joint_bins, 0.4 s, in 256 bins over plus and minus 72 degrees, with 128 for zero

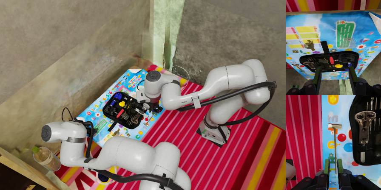R joints 12 -24 27 -131 11 108 -57, 320 -15 103, -1 0 -100, 100 4 -1, 17. L joints 22 -5 -10 -113 -34 98 -67, 519 281 134, 0 -56 -83, 100 0 0, 53. Camera -11 515 1231, 33 -44 -84, -80 -60 0

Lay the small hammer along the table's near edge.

128 121 123 127 128 122 124 50 128 128 128 128 128 128 128 147
